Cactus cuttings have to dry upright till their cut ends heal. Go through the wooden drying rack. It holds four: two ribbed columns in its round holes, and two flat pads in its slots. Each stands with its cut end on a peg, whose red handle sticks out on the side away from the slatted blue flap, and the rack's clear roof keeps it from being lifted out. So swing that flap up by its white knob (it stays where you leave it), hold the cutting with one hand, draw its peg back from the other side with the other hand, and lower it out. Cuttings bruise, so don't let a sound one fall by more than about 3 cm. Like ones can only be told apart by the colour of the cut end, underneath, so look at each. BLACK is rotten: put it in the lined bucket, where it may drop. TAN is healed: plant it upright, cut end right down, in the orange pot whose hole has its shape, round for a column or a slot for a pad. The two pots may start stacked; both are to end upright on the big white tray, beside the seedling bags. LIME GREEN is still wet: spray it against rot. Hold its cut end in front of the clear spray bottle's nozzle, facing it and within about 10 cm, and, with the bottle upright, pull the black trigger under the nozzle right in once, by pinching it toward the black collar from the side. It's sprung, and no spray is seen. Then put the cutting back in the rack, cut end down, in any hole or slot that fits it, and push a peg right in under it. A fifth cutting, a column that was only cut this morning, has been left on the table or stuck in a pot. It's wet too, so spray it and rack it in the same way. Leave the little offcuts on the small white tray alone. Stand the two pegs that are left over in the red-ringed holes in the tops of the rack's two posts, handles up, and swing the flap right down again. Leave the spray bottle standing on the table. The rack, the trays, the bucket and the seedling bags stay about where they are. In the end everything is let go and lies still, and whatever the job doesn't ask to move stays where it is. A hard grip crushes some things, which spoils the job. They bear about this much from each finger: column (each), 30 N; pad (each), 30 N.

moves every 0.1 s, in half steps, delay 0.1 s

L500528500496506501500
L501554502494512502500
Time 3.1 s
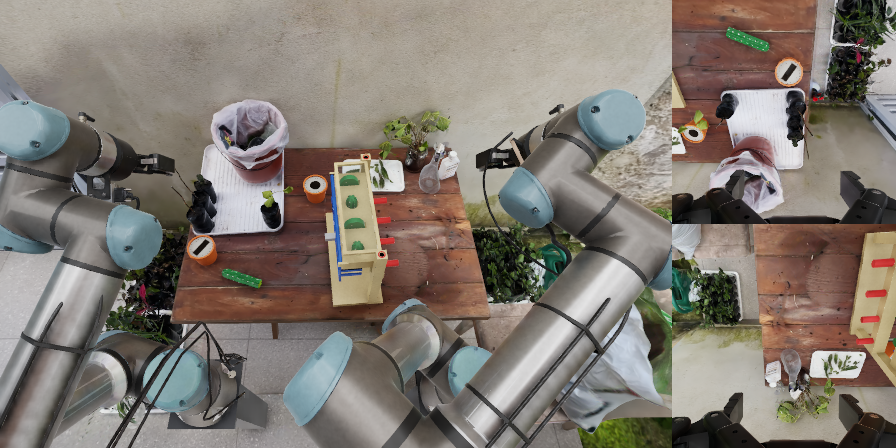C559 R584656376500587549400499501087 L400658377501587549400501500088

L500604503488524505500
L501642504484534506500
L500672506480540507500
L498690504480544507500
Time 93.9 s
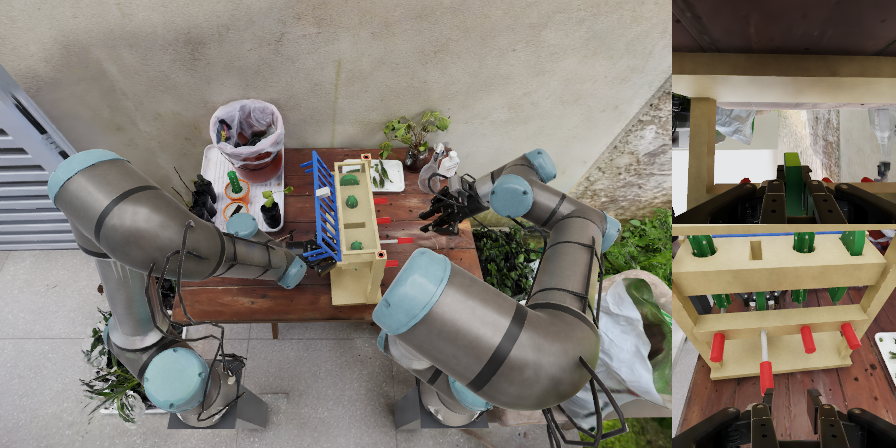C559 R556714380439579506509500600034 L507737369599508508492500600015

R614442670500542484540 L408506496499504514500
R603464685501536486540 L373502494500506518500
R589486697501526486540 L337478493505504512500
R577502704503520487540 L313456492511504504500
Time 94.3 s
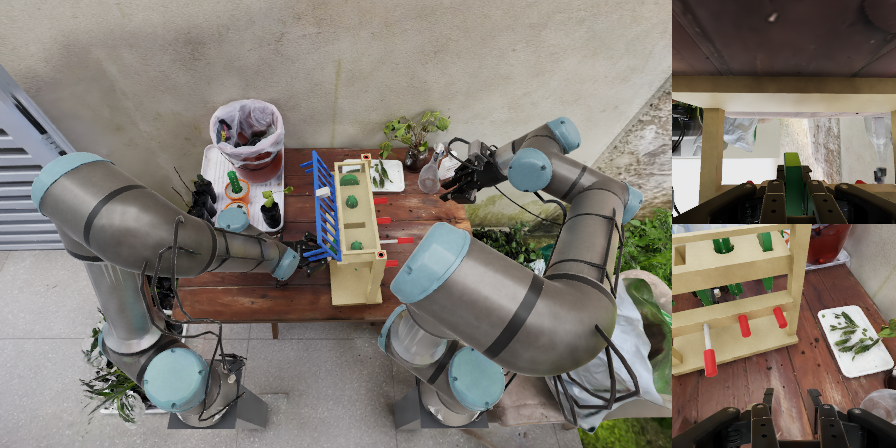C559 R571706399446583516527499596038 L498738369599514506494500600015

R570512708504514486538 L322406493526502491500
R567520710504512486524 L339362494543502480500
R557520680503510487510 L371322496555508475500
R545518650502508490506 L397296498563512473500
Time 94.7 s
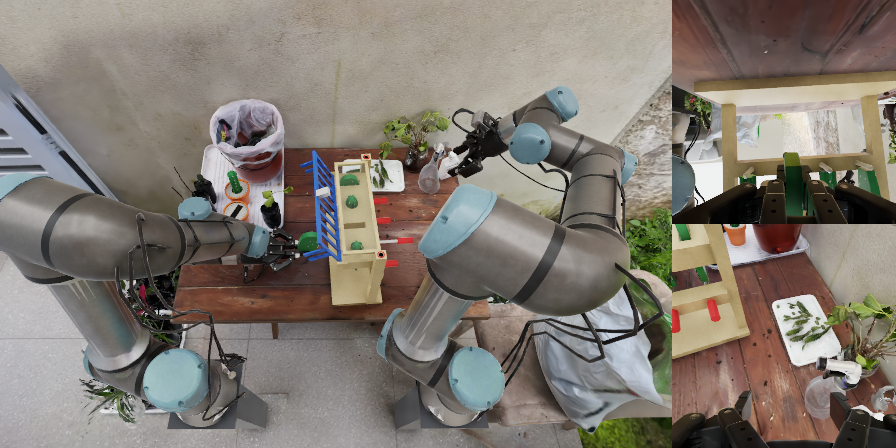C559 R580706424452585521534496594076 L477728368599511506495491599015

R529514601502506493500 L422280500563526479500
R517510561 L440270503560536484500
R510506534 L467268507559558492500
R506504516 L485266510560576500500
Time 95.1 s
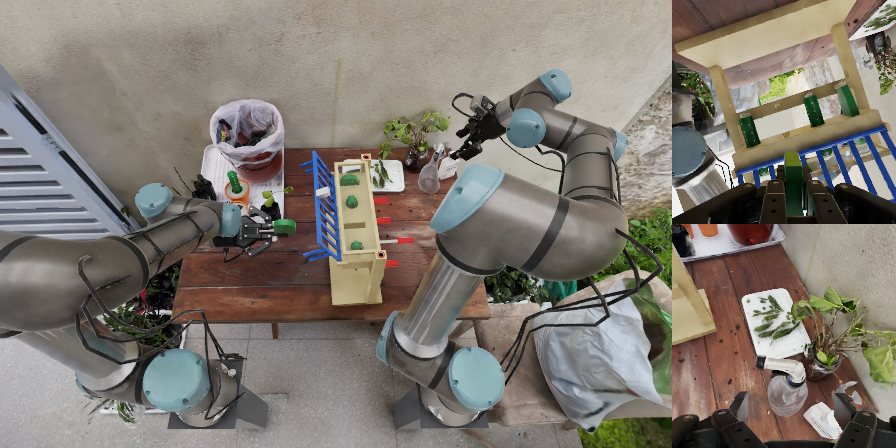C559 R584708439456587523536493593080 L466699369600500496504463593015

R504504507 L524280516569596507500
L555296522580610514500
L594326531589618519500
L621352539597622523500
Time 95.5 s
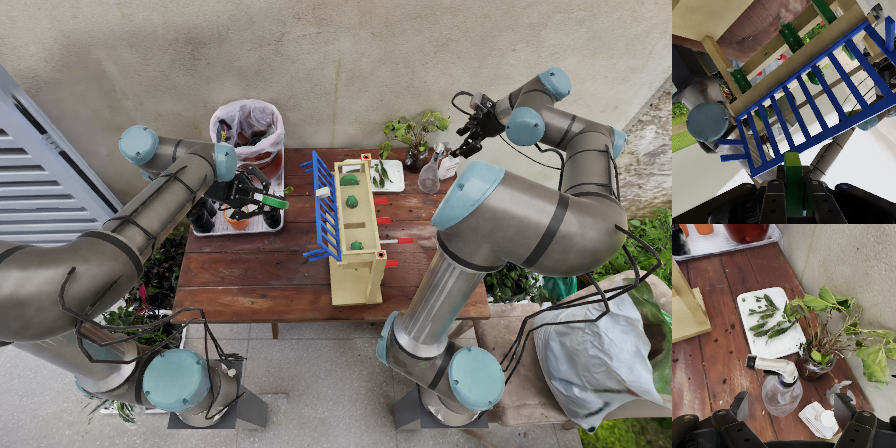C559 R584708440456587524537493593080 L469675370593507463534442574015

R499500496 L653384557604614525500
R499500496 L674410574608606527500
R499500496 L691442591608588527500
L702464604607572525500
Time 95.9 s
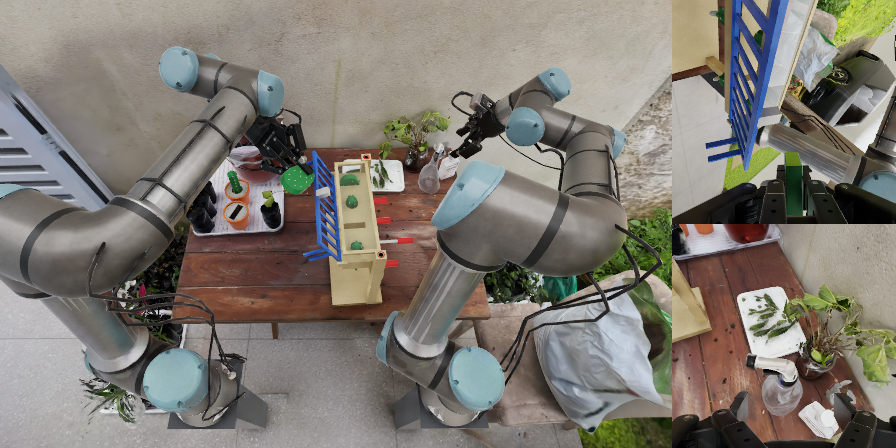C559 R584708440456587523537493593080 L485659376563537432565427520015

L709488612597552523500
L714506615589538519500
L716526611574522516500
L716542606560512515500
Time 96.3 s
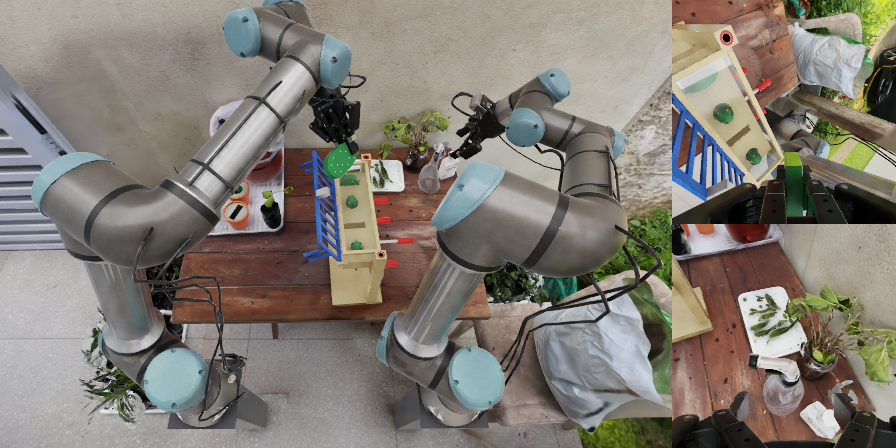C559 R584708440456587523537493593080 L509657389541570441571435473015

L716564596543500517500
L712582588528494518500
L696612576520488517500
L681640567515484518500
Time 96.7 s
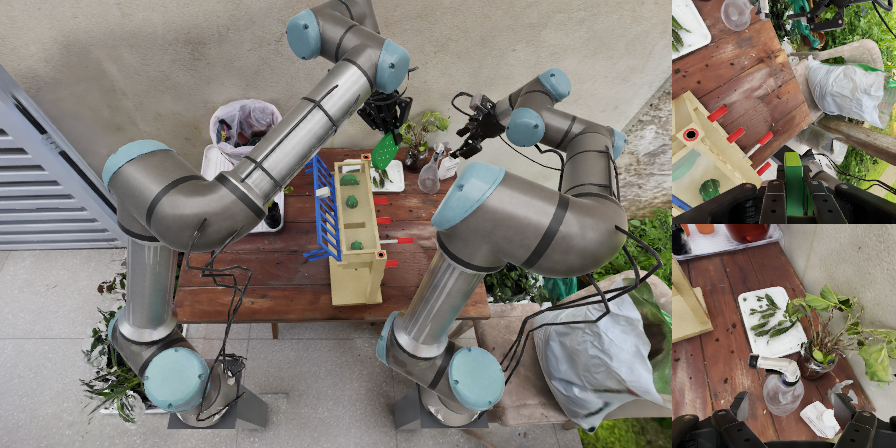C559 R584708439456587523537493593080 L535664401534583456574447459015

L653670555518480516500
L632692546522480513500
L606710536526478509500
L585726530529478507500
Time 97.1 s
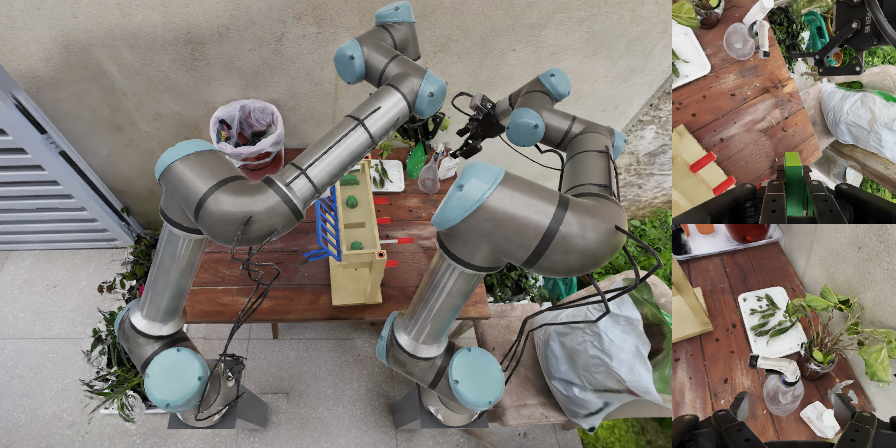C559 R584708439456587523537493593080 L554682408532588465581456461015

L563698523528482502500
L544668515524484501500
L526616509516490500500
L514572504510494499500
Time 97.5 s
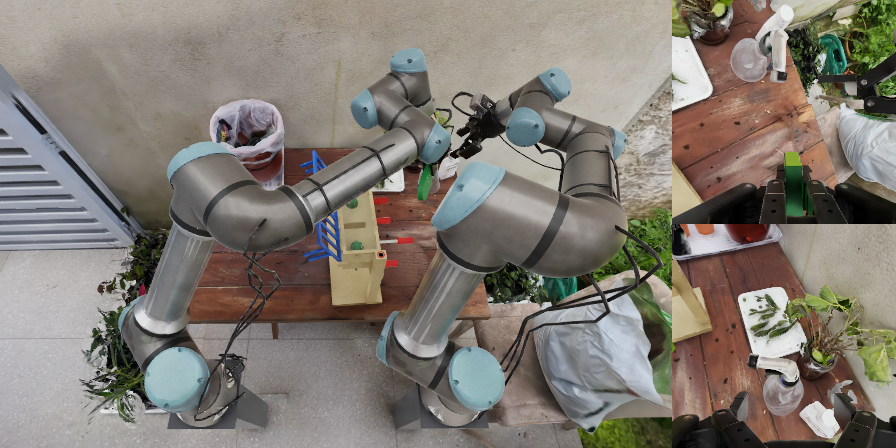C559 R584708440456587524537493593080 L563708412532592479585462463015

L508538501506496500500
L504520499
L503510500
L502504499
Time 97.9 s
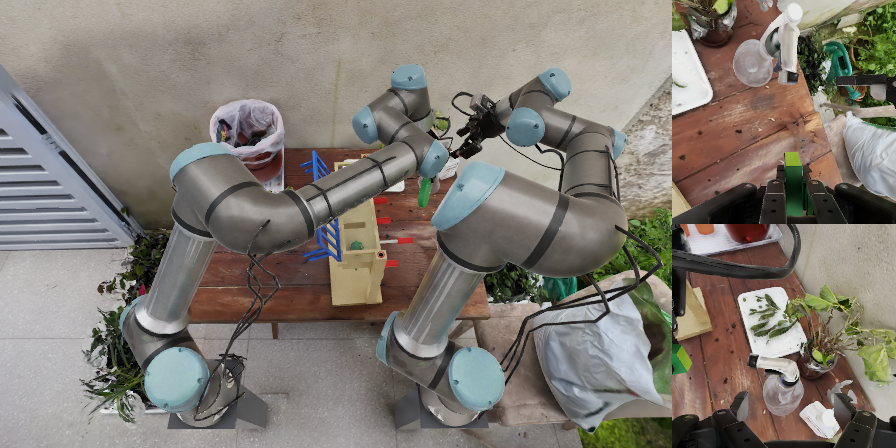C559 R584708440456587523537493593080 L564713412533593482585463463015

hold
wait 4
R491514505
R484528508
R472550513
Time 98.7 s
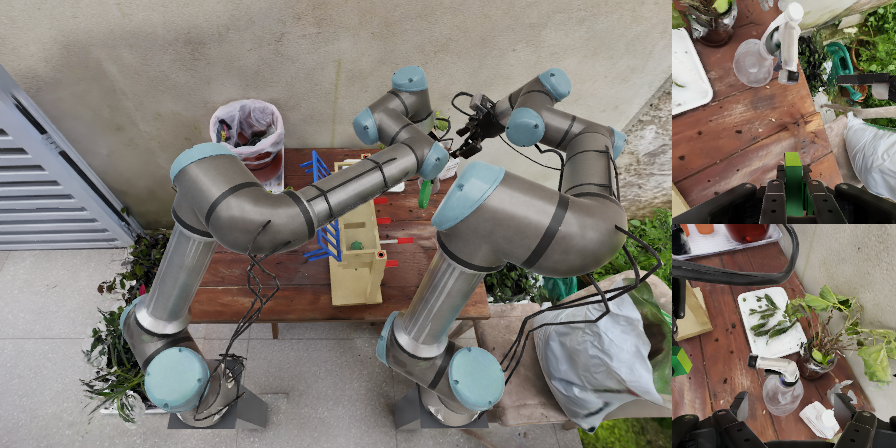C559 R584708440456587524537493593080 L564713412532593482586463464015

R463568515
R459576519
R457580520
R468562514
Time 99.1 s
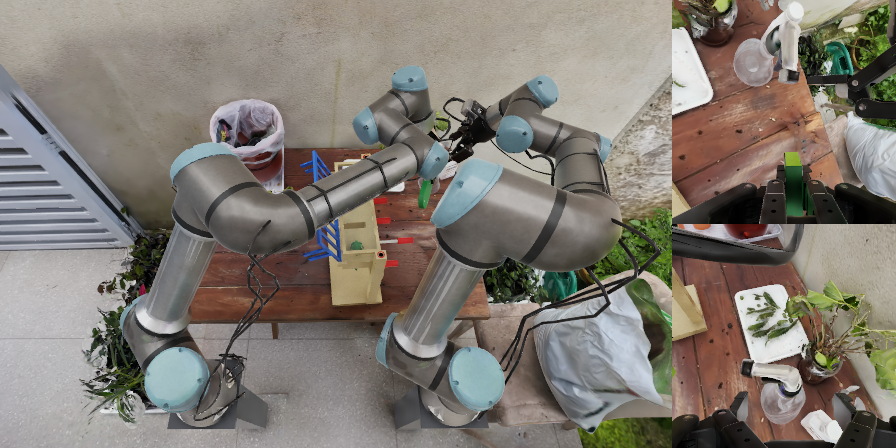C559 R580715442456587524537493593080 L564713412532593482586463464015

R476542509
R485524504498500501460
R493514501498500501460
R496506501498500501460
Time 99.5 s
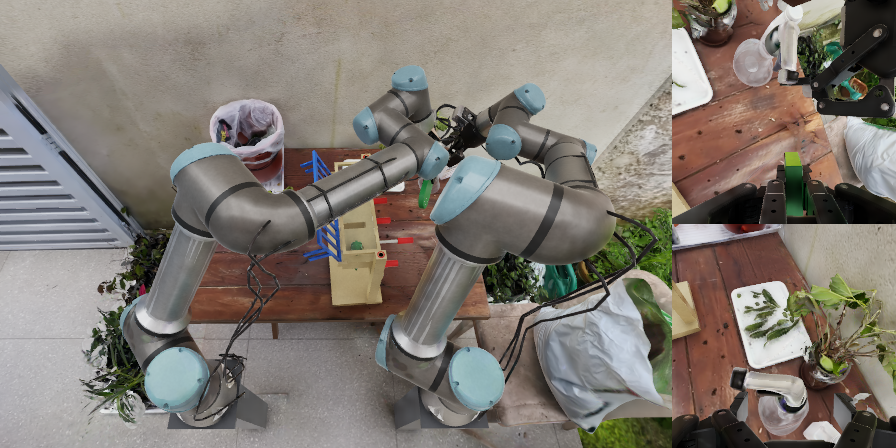C559 R577721443456587523537493593080 L564713412532593482585463463015

R497504500
R500502500500500500460
R500500500500500500467
R500500500500500500481
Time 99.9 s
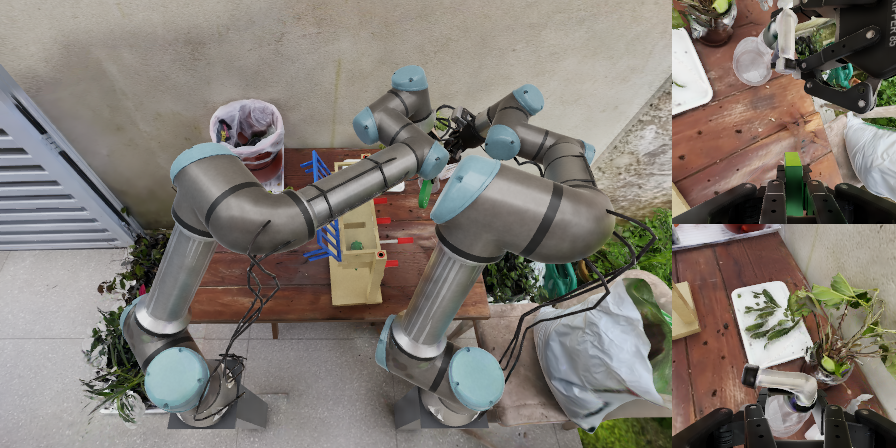C559 R577722443456587523537494593040 L564713412532593482585463463015

R500500500500500500485
R500500500500500500488
R502500499500500500489
R502500499500500500489
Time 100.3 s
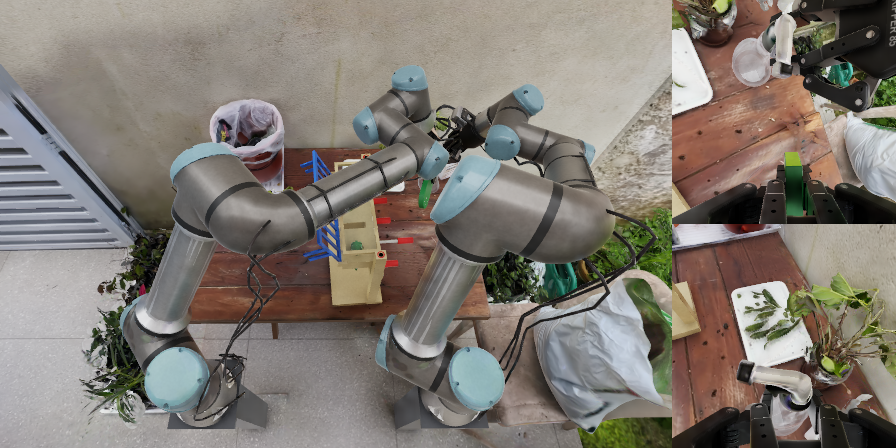C559 R577722443456587523537494593036 L564713412532593482585463463015

R502500499500500500489
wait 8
R500500500500500500540
R500500500500500500540
R500500500500500500540 L492472499494504500500
R500500500500500500540 L486442499490508501500
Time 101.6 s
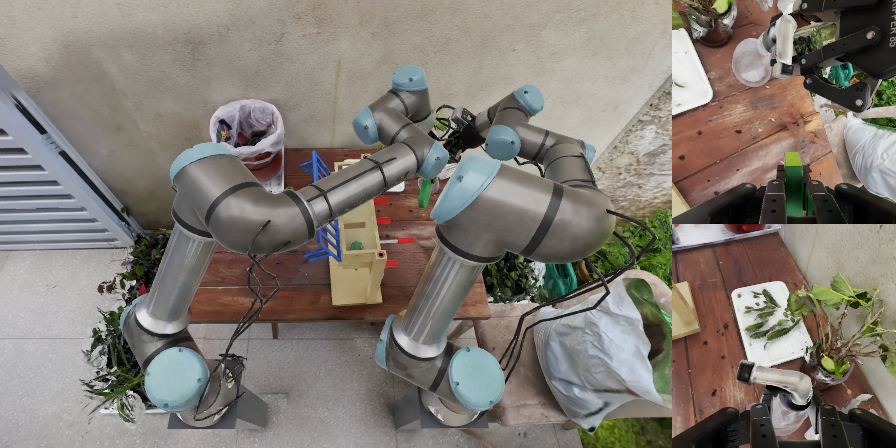C559 R577722443456587523537494593038 L564713412532593482585463463015

R509480495500500500538 L472388492482514500500
R521460490500500500523 L463344487476516499500
R535432473500500500509 L445318478473518496500
R546406459 L430302473472520495500
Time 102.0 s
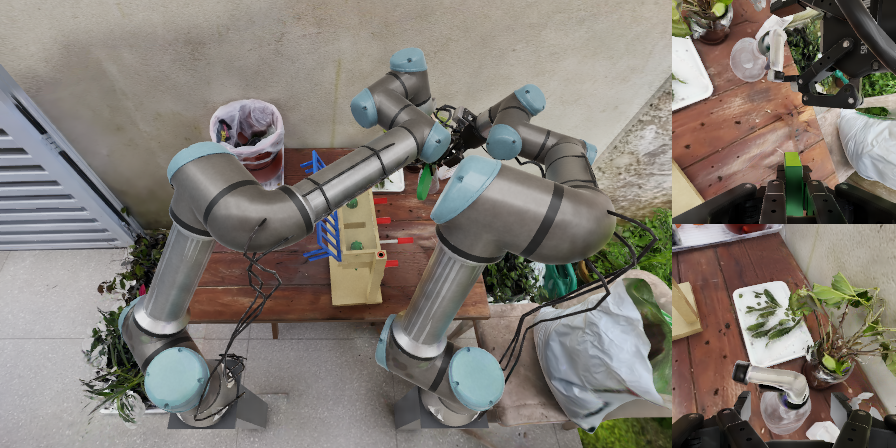C559 R578721443455587523537495593076 L561701411532592475584461462015

R542418428500500503460 L407304463474520491500
R534434404500502506460 L389310458477520488500
R523458384499502508460 L361330447484518484500
R511478370498502510460 L341348438489516481500
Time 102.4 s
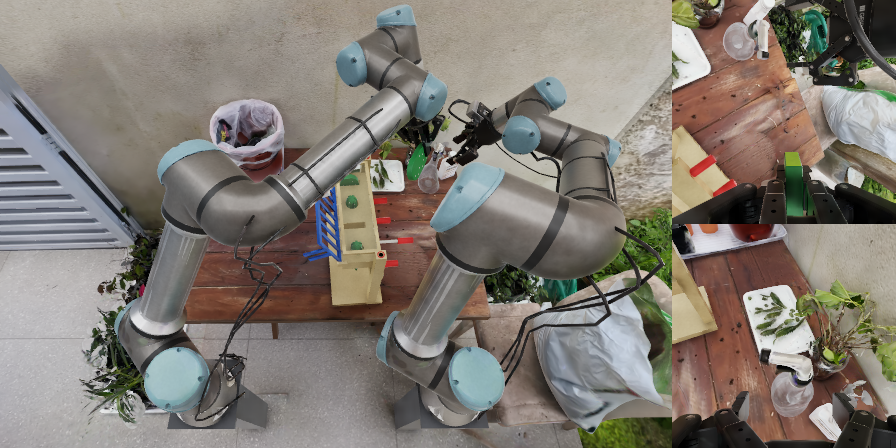C559 R583711433454586523537495593070 L549676407532587461578453460015

R506490364498500510460 L323378426485514482500
R504496361498500510460 L311402418477510482500
R497502359498498510460 L304426409463502484500
R493508357499496511462 L300442401450496484500
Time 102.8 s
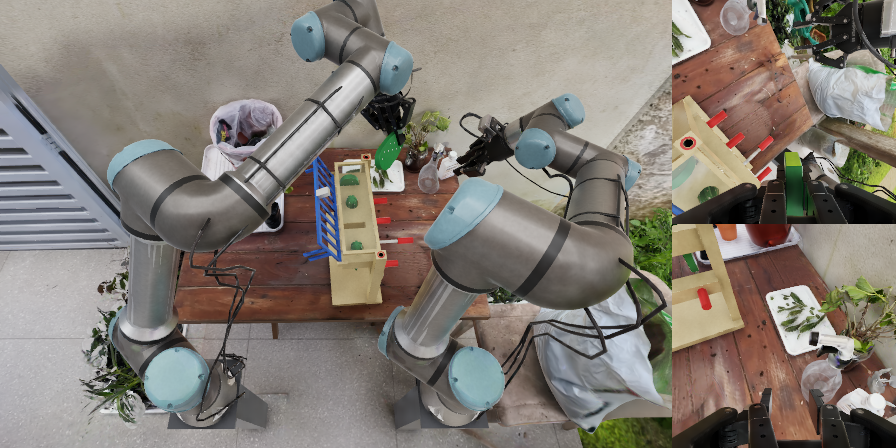C559 R584710419451585522537498593036 L530662400535582455573446459015

R480518358499490511466 L299462394436484483500
R468528360499484511476 L300476389423474483500
R451542366501474510490 L301496390412456480500
R435554372501466510500 L304514393405440477500
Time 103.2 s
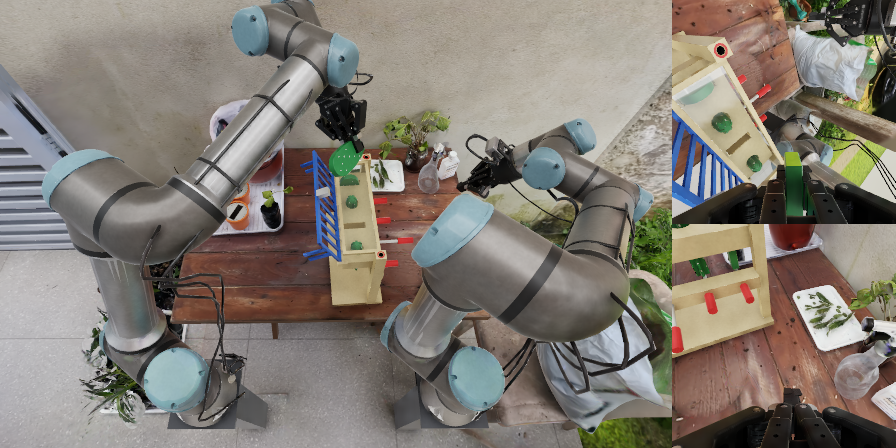C559 R582712402447582519534500594001 L506657387543566438571433477015

R421564378501460510500 L312540407400420474500
R411572384502454512500 L321564420397404474500
R406576388502452512500 L340594436399392475500
R403580391503450510500 L354620450400382477500
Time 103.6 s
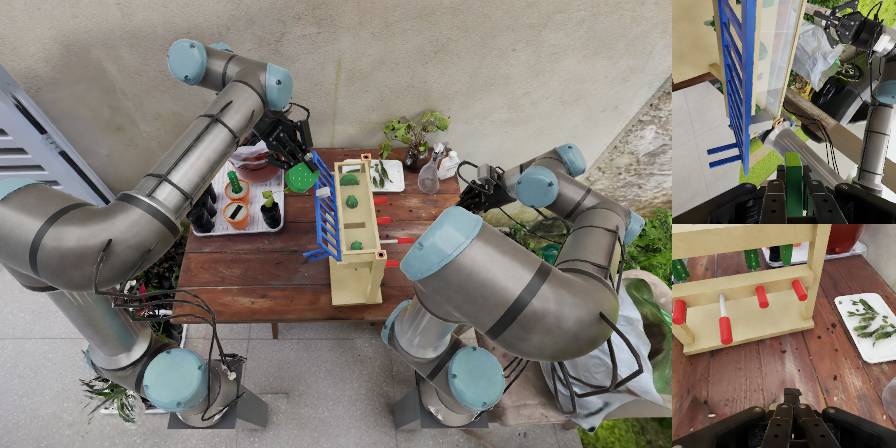C559 R574719387441580511519501598000 L482661375567533434563427527015

R414568407502456509500 L383652463408380481500
R429558424502462506500 L406680469416380481500
R452538449501474504500 L444702477429394489500
R470522468500484503500 L473718481438408492500
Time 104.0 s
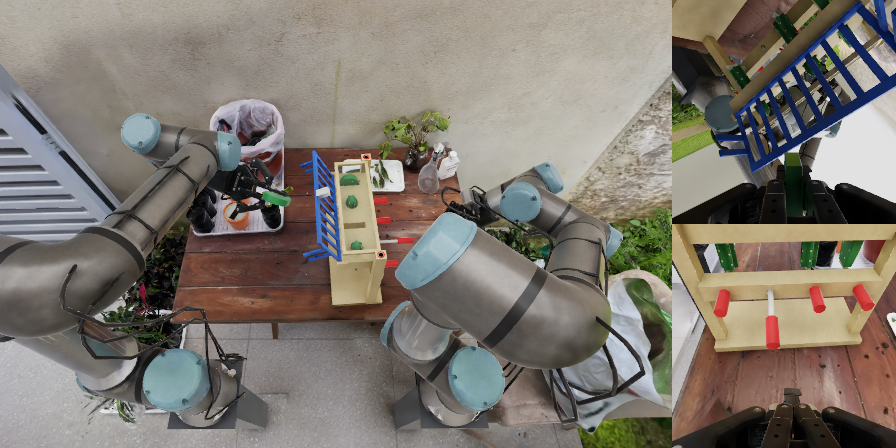C559 R563728375437577500500500600000 L468677370594505467530444577015

R486512483501492502500 L501726486442428502500
R492506491 L521730488442444509500
R496502495 L542730491439462520500
L559728492435474526500
